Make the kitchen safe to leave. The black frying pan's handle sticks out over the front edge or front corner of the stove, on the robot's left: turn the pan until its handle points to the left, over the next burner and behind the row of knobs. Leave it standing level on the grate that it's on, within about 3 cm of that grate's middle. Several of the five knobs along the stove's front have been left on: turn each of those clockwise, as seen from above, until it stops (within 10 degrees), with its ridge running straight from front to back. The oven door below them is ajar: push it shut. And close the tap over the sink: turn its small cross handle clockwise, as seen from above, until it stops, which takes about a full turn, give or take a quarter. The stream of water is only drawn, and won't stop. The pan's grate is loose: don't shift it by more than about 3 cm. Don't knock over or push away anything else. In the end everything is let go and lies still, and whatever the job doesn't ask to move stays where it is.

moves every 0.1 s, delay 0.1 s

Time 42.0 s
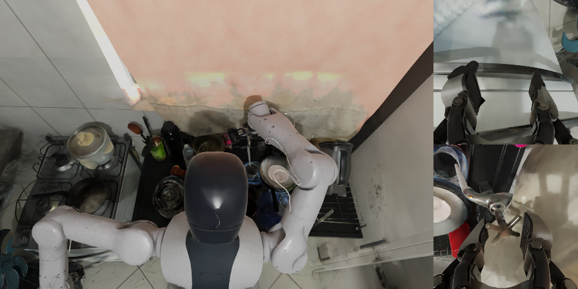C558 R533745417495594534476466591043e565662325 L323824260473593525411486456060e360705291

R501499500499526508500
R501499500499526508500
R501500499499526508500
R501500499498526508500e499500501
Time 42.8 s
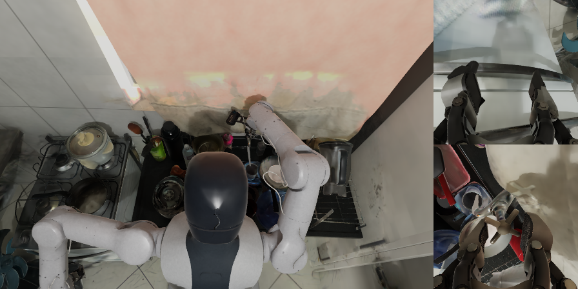C558 R534744417496594534556474578043e559660324 L323824260473593525411486456060e360705291

R497501499499525510500
R497501499498526510500
R497501499498526510500e508504503
R497501500499522509500e509504503
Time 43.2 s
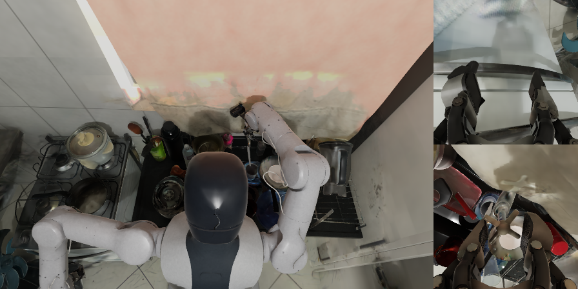C558 R534745416497594533585485551043e560660324 L323824260473593525411486456060e360705291

R496501500499518508500
R497500500500509504500
R497500500
R497500500
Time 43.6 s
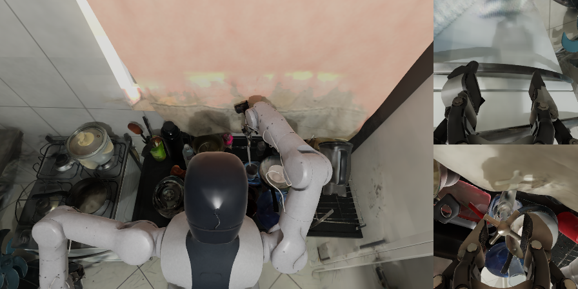C558 R534745416496594533593491537043e561661325 L323824260473593525411486456060e360705291

R497499500
R497499500
R497499500
R497499500
R497499500
R497499500500500501533
R497499500500500501533
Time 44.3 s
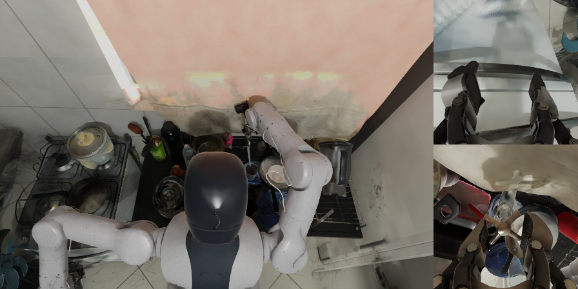C558 R533745416495594533593492537054e561661325 L323824260473593525411486456060e360705291

R501500501500489496521
R502500501501478492505
R503501501501468488500
R502501500502461485500
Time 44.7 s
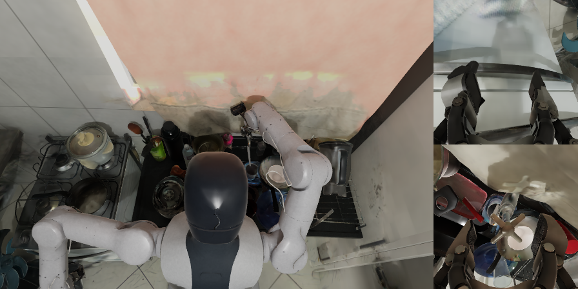C558 R533745417494594533576482563075e561661325 L323824260473593525411486456060e360705291

R502501500502459484500
R502501499501459484500e509503502
R503501500501459485500e514506503
R499501500501460487500
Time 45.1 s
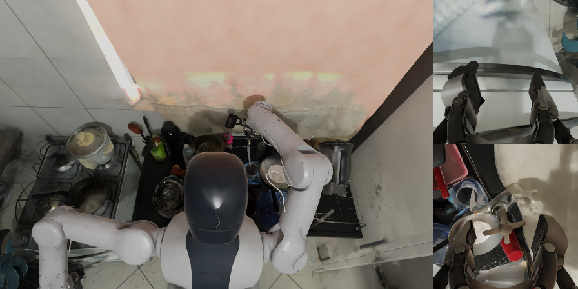C558 R533744417496594533519468593075e563661325 L323824260473593525411486456060e360705291

R500501500501463487500
R499502499501466488500
R500503500501469490500
R499503499500471491500
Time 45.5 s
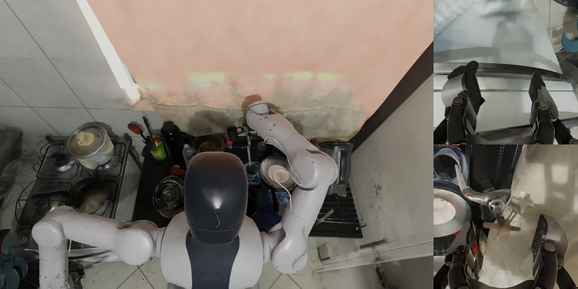C558 R533744417497594535469466589075e568664326 L323824260473593525411486456060e360705291

R499503499500481494500
R499502499500490498500
R500502499499495499467
R501502500499499500467e494496499
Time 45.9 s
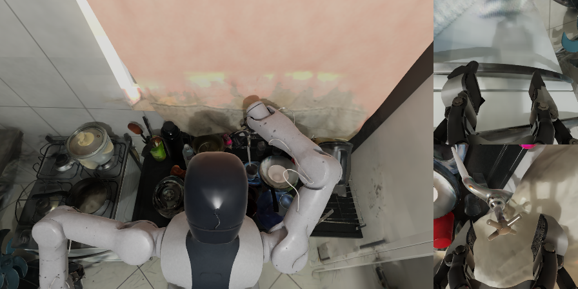C558 R533744417496594534445470578065e573667328 L323824260473593525411486456060e360705291

R501502501500501500478e492495499
R503500502501501499495
R503501501
R502501501
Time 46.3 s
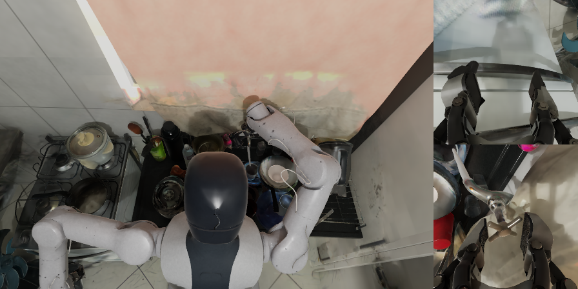C558 R532744417496594534446469578043e572666327 L323824260473593525411486456060e360705291

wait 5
R501501500499508503500
R501501500499517506500
R502499500499525508500
R502498500499529509500e476486493
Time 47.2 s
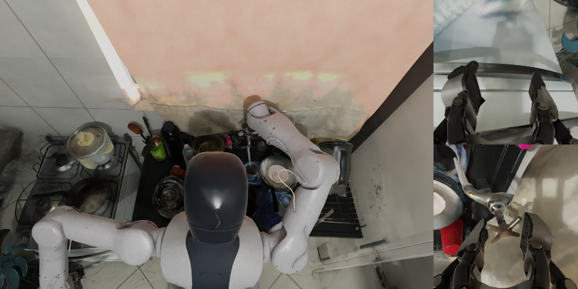C558 R533745417495594533468467589043e568664327 L323824260473593525411486456060e360705291

R501498500499528509500e478489494
R501499500499527508500
R501499500499526508500
R501499499499526508500
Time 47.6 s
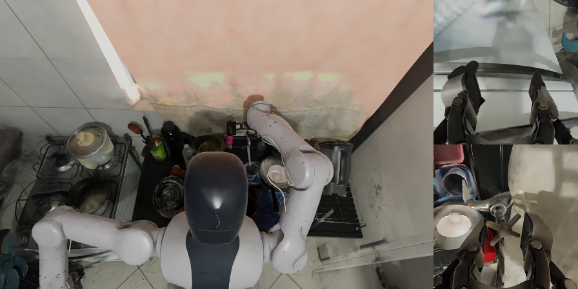C558 R533745417495594533511467594043e562661325 L323824260473593525411486456060e360705291

R500500499499526509500
R500500499499526509500e504501501
R500500499499526509500e507503501
R497500499499526511500
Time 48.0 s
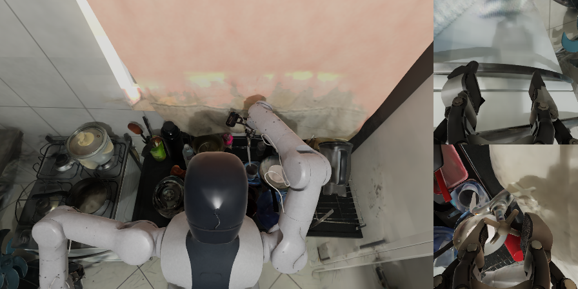C558 R534745417497594534550472582043e561660325 L323824260473593525411486456060e360705291

R496500499499526511500
R496500500499525510500
R500500500500500500500
R500500500500500500500
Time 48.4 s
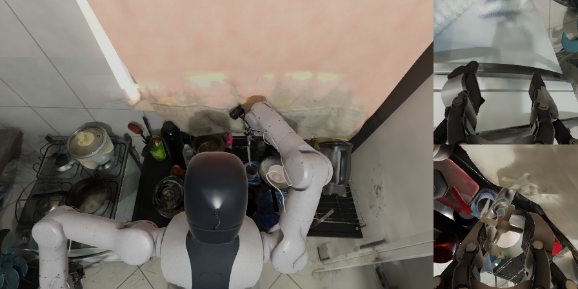C558 R535745416497595533572479566046e562661325 L323824260473593525411486456060e360705291

R499500499500506502500
R498499500500504502500
R498499500
R498499500
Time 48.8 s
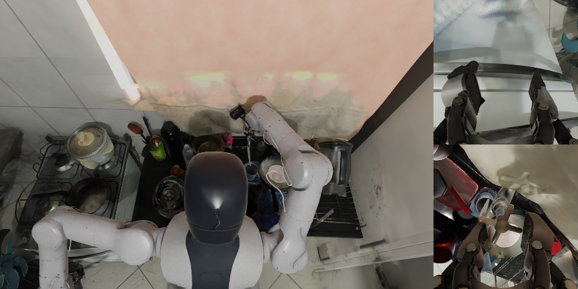C558 R536745416498595532574480564045e562661325 L323824260473593525411486456060e360705291

R498499500500500500531
R498499500500500500531
R498499501500499500521
R499499501501500500505
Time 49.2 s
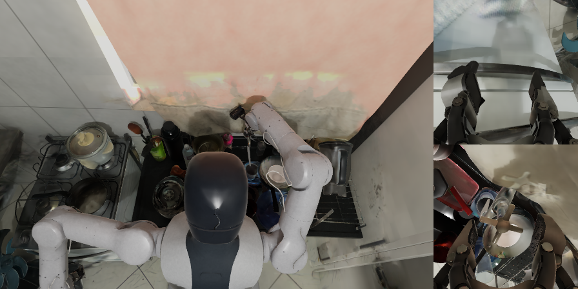C558 R535745416497595532574480564075e562661325 L323824260473593525411486456060e360705291

hold
hold
hold
R496486497
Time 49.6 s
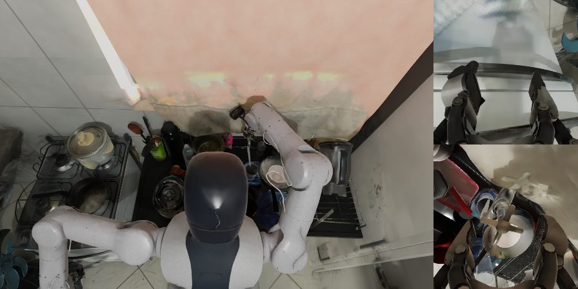C558 R535745416498595533574480564075e562660324 L323824260473593525411486456060e360705291

R492473494
R493462482
R498459471
R501467473
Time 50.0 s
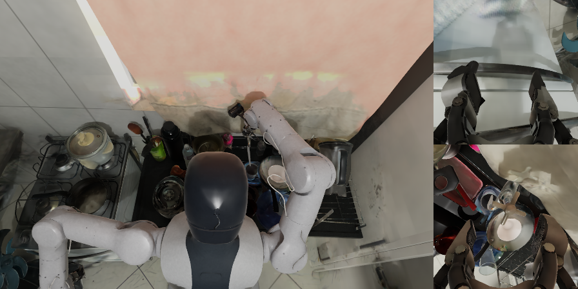C558 R533735411498595532574480564075e562657319 L323824260473593525411486456060e360705291

R501476481e512491481
R501490490e509498492
R499496497
hold
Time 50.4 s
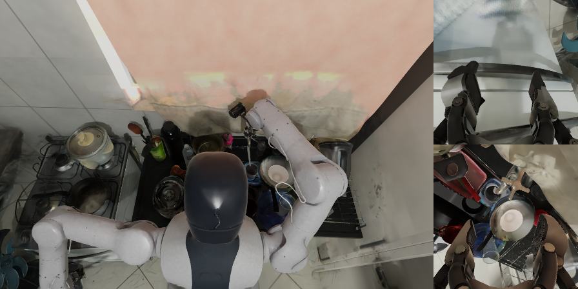C558 R534727404497594533574480564075e565653312 L323824260473593525411486456060e360705291

hold
hold
hold
hold
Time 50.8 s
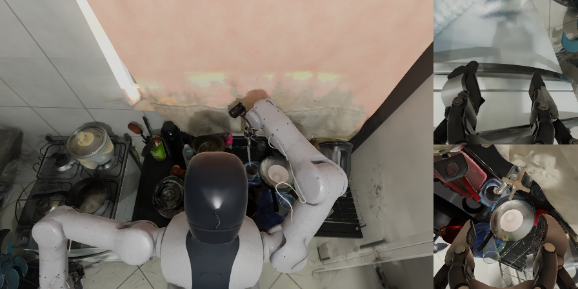C558 R534727404498594533574480564075e565653312 L323824260473593525411486456060e360705291

hold
hold
hold
hold
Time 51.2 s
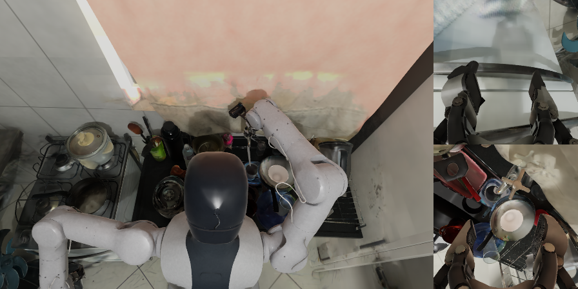C558 R534727404498594533574480564075e565653312 L323824260473593525411486456060e360705291

hold
hold
hold
hold
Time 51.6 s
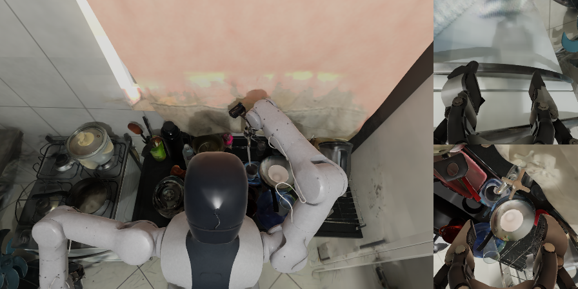C558 R534727404498594533574480564075e565653312 L323824260473593525411486456060e360705291

done
